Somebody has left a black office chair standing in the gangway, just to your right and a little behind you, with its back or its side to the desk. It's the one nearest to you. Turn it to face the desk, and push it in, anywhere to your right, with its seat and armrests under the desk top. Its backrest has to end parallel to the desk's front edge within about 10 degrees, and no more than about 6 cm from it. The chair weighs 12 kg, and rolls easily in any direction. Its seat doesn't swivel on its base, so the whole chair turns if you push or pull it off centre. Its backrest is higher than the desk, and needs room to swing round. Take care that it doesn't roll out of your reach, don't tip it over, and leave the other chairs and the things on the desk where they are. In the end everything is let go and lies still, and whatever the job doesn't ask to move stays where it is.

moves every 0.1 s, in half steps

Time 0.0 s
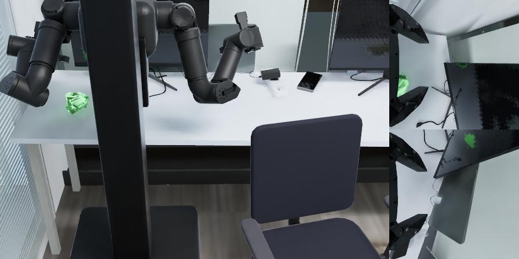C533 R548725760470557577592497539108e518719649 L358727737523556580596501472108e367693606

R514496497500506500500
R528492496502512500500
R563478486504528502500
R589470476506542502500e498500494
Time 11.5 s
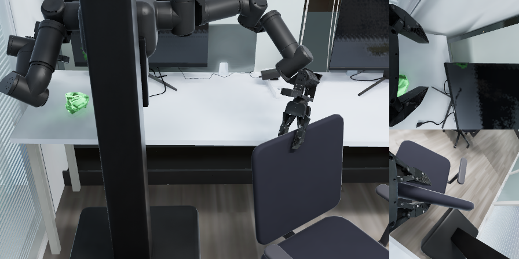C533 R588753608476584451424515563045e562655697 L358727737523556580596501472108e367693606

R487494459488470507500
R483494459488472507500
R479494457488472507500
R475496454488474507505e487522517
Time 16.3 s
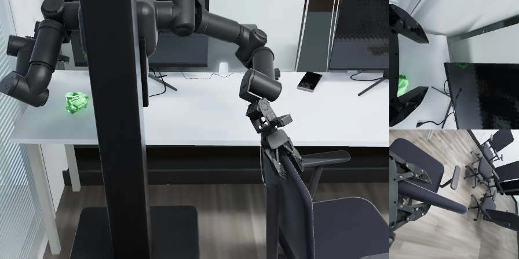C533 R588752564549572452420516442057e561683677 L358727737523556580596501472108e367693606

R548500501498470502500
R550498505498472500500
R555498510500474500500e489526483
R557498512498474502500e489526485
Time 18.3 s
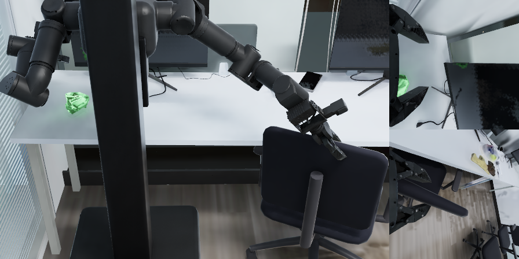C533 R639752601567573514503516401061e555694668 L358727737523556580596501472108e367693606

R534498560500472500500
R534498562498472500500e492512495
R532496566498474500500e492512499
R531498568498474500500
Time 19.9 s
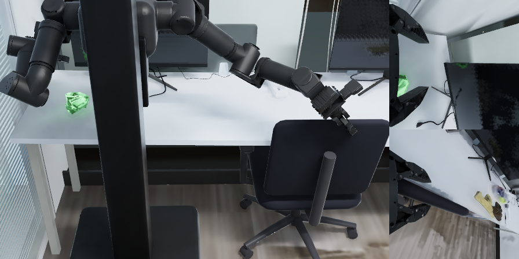C533 R655753639555573540543516411060e555694671 L358727737523556580596501472108e367693606

R502496496498500498506
R502496494
R502496494
R502496494
R502496496
R502496496
R502496496
R502496496
R502496496
R502496496
R502498496
R502498496
R502498498
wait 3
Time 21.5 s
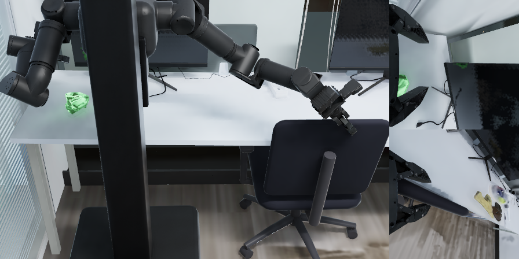C533 R655753639555573540544516411060e554695670 L358727737523556580596501472108e367693606

hold
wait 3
R500498498500500500533
R500498498500500500533
R496506504500498502525
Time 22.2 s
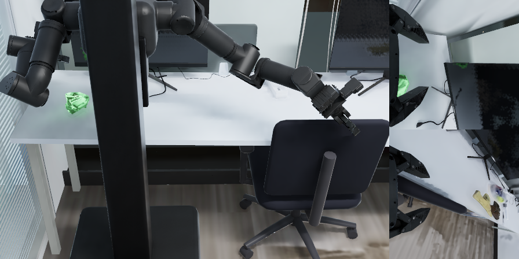C533 R656751638556573539544515411087e555694670 L358727737523556580596501472108e367693606

R494510506502498502509
R496508506
R496504504
R498502502
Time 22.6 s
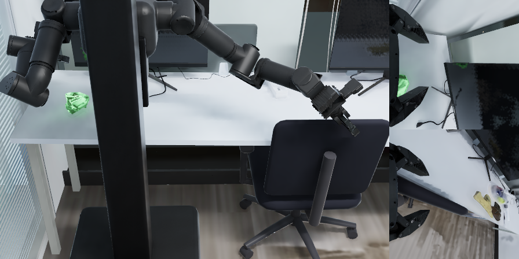C533 R655752639555573540544515412092e554694670 L358727737523556580596501472108e367693606

hold
R498492498500502500516
R498484496500504500516
R493462490498508498513
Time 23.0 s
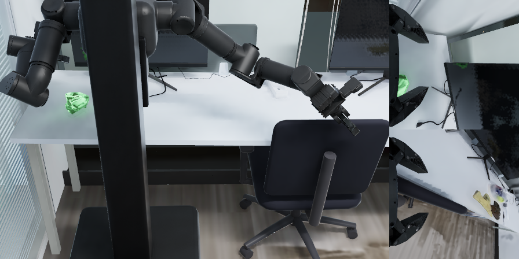C533 R654750638556573539542515411105e554694672 L358727737523556580596501472108e367693606

R489444487500510498506
R487428481499514492500
R484422477499516488500
R478422477497514486500
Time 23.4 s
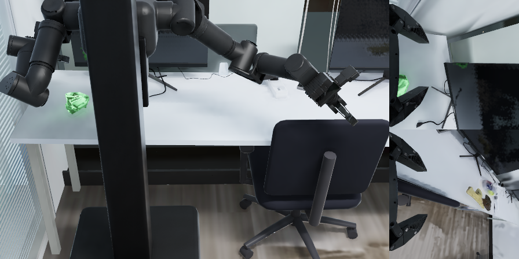C533 R651735633564570533534513407108e553694678 L358727737523556580596501472108e367693606

R476420476497514484500
R478428475497514482500e481514521
R479438479497512482500e481516517
R483460485497508488500
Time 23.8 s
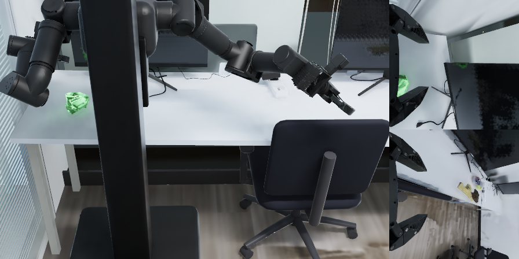C533 R647722629574562525527507404108e550696682 L358727737523556580596501472108e367693606

R491472491497504492500
R496488498
R498496502
hold
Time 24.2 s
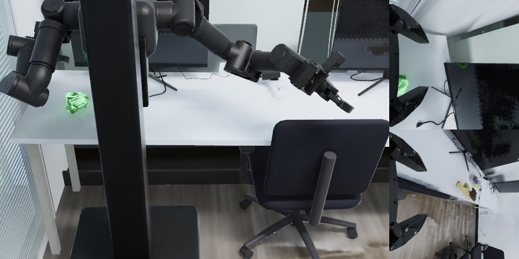C533 R646720628576561524525506403108e550697683 L358727737523556580596501472108e367693606

hold
hold
hold
hold
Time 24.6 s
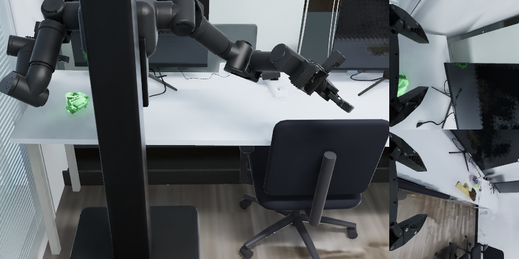C533 R646719628576561524526506404108e549697683 L358727737523556580596501472108e367693606

hold
hold
hold
hold
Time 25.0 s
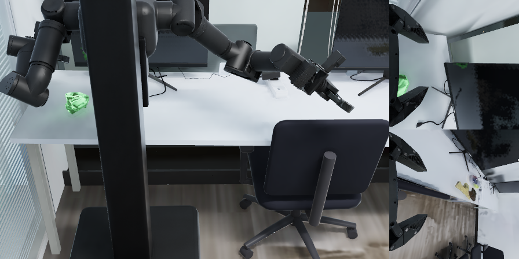C533 R646719628576561524526506404108e549697683 L358727737523556580596501472108e367693606

hold
hold
hold
hold
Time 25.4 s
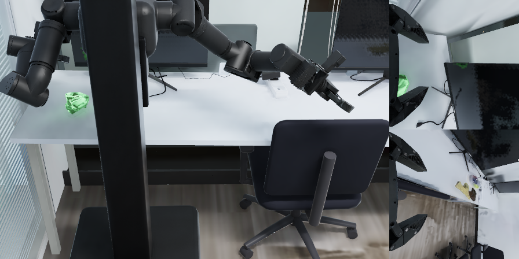C533 R646719628576561524526506404108e549697683 L358727737523556580596501472108e367693606

done
